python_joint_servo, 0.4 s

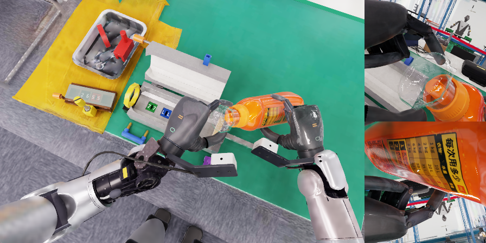R joints -35 -8 41 -57 42 -17 -21, 482 -48 169, 37 71 -60, 73 17 66, 79, tips 45 93 142, 58 156 152, 32 95 72, 10 104 72, -13 111 70. L joints -6 8 -38 -106 -57 14 21, 383 56 243, 62 -61 -49, -75 -28 -60, 52, tips 43 -121 118, 47 -152 153, 18 -97 70, -3 -104 71, -18 -108 68. Camera 203 77 759, 25 12 -96, 45 -89 0
right.servo_j([-0.614, -0.135, 0.719, -0.998, 0.735, -0.291, -0.375])
right.gripper.move(0.079)
right.move_thumb(0.045, 0.093, 0.142)
right.move_index(0.058, 0.156, 0.152)
right.move_middle(0.032, 0.095, 0.072)
right.move_ring(0.010, 0.104, 0.072)
right.move_little(-0.013, 0.111, 0.070)
left.servo_j([-0.097, 0.134, -0.662, -1.857, -0.992, 0.238, 0.370])
left.gripper.move(0.052)
left.move_thumb(0.043, -0.121, 0.118)
left.move_index(0.047, -0.152, 0.153)
left.move_middle(0.018, -0.097, 0.070)
left.move_ring(-0.003, -0.104, 0.071)
left.move_little(-0.018, -0.108, 0.068)

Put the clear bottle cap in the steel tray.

right.servo_j([-0.615, -0.136, 0.718, -0.998, 0.736, -0.292, -0.372])
right.gripper.move(0.064)
right.move_thumb(0.045, 0.093, 0.143)
right.move_index(0.058, 0.155, 0.152)
left.servo_j([-0.040, 0.193, -0.647, -1.991, -0.984, 0.194, 0.400])
left.gripper.move(0.044)
left.move_thumb(0.043, -0.122, 0.116)
left.move_index(0.047, -0.153, 0.153)
